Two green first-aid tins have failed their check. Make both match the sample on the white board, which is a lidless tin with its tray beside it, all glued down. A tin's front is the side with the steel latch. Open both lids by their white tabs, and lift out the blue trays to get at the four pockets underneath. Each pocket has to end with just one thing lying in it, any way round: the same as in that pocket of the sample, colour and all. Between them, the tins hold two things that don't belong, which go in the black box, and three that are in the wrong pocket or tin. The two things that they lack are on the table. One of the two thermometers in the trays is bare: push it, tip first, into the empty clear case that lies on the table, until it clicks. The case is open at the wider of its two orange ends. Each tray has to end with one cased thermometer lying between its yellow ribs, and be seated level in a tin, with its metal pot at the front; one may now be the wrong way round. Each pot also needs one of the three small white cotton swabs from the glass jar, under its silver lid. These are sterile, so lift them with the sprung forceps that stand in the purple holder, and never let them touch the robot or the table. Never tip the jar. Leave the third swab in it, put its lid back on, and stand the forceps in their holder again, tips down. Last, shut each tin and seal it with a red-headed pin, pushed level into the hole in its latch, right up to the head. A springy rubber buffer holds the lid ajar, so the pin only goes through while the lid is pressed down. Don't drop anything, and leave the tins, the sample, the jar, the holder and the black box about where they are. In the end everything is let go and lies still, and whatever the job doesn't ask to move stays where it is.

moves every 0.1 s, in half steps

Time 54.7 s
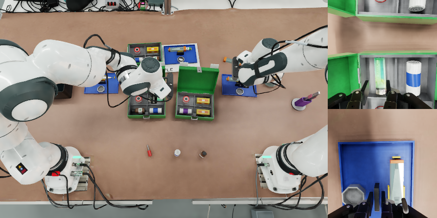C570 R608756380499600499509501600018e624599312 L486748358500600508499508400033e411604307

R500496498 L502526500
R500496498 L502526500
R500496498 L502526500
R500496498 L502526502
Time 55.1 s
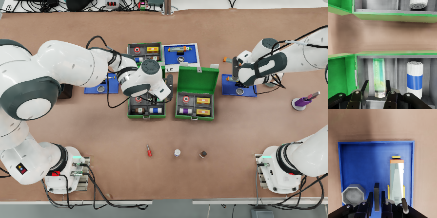C570 R608756380499600499509501600018e624599312 L486751358500600508499508400033e412605308

R500496498 L502526502
R500496498 L504526502
R500496498 L504526502
R500496498 L504526502
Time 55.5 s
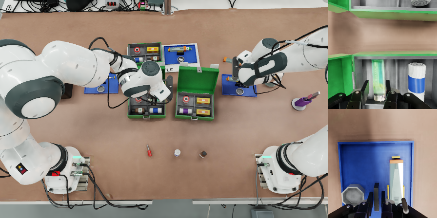C570 R608756381499600500509500600018e624599312 L486754358500600508499508400033e413607309

R500496498 L504528500
R500498496 L504528500
R500500496 L504522500
R502500494 L504514502
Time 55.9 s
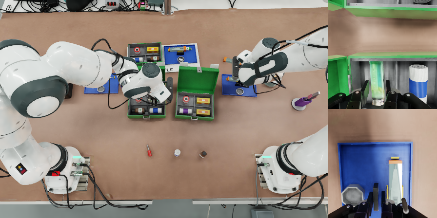C570 R608756381499600500509500600018e624599311 L486757357500600507499507400033e415608310

R502500494 L504508502
R502500494 L502506502
R502500494 L502504502
R502502494 L502506502
R502502494 L502506502
R502500494 L500506500
R502500496 L500506500
L500506500
L500506500
L500506500
L500506500
L502504500
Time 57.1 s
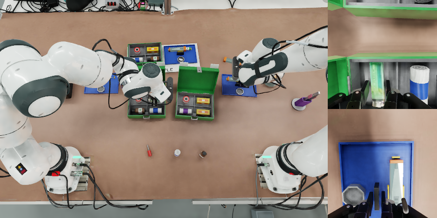C570 R608756380499600500509500600018e624599311 L486757358500600507499507400033e415608310

hold
hold
hold
hold
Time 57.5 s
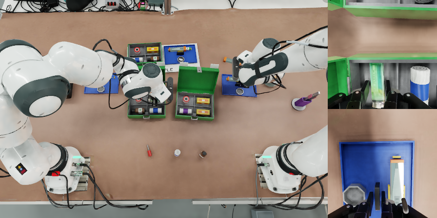C570 R608756380499600500509500600018e624599311 L486758358500600507499507400033e415609310

L500500500500502500467
L500500500500502500467
L500500500500502500468
L500500500498500500477
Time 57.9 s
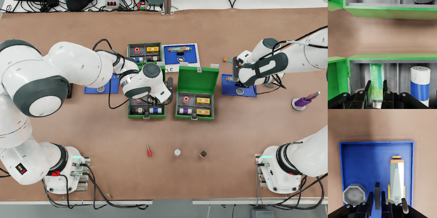C570 R608756380499600500509500600018e624599311 L486757358500600508499508400023e415609310

L500500500498500500477
L500500500498500500477
hold
hold
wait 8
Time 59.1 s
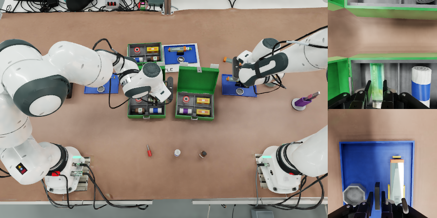C570 R608756380499600500509500600018e624599311 L486757358500600507499507400023e415609311

hold
hold
hold
R500484500500500500519 L500482496
